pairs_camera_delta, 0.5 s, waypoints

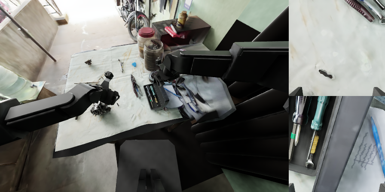R 119 -74 541, -6 51 86, 85 -43 31, 72. L -168 -4 495, 24 3 97, 90 37 -23, 59. Base. Camera 580, -1 -50 -87

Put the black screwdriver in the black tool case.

R: position x=+1 y=+4 z=+1 rotation rx=-0.2 ry=-0.1 rz=+0.1 grip=+1 | L: position x=-13 y=+4 z=-7 rotation rx=+1.5 ry=+0.8 rz=+1.6 grip=+1 | base forward=+0 left=+0 turn_left=+0.0
